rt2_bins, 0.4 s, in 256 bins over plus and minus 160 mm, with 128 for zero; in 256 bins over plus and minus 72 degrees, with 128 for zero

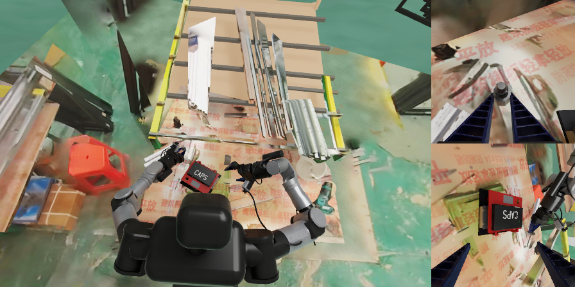R 358 -136 226, -6 72 -69, 31 67 67, 103. L 569 173 50, 76 -42 -50, -49 -87 -1, 26. Camera 10 -49 1379, 42 1 -91, 5 -100 1

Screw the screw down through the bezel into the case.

0 136 140 127 120 96 150 90 98 81 159 97 144 128 224
